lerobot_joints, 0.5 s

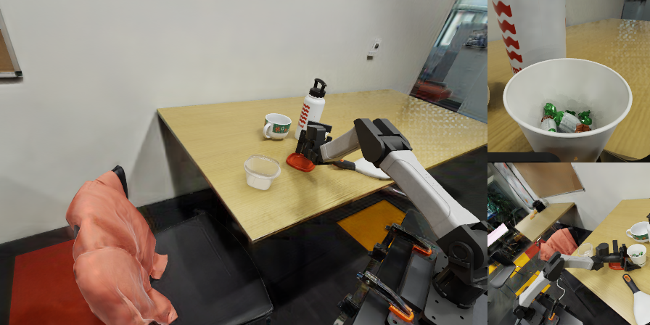R joints -32 168 117 34 36 9, 521 -437 10, 35 -91 -23, -93 -36 2, 74. Camera 173 519 534, 49 -68 -55, -74 -65 14
{"j1.pos": -32.1, "j2.pos": 168.1, "j3.pos": 117.2, "j4.pos": 34.3, "j5.pos": 35.8, "j6.pos": 9.1, "grip.pos": 100}

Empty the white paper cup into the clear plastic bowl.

{"j1.pos": -32.2, "j2.pos": 169.9, "j3.pos": 123.3, "j4.pos": 32.0, "j5.pos": 37.8, "j6.pos": 8.4, "grip.pos": 100}
